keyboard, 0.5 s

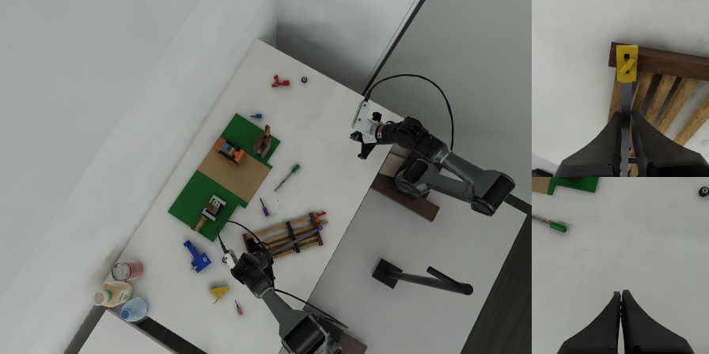R 276 1280 338, -43 88 18, 38 -1 93, 0. L 6 1407 -22, 26 96 12, -46 2 89, 8. Camera 1440, 0 99 17, 100 0 0

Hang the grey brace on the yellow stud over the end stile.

L> a3 f2 w2 k1 q5 j2 x2
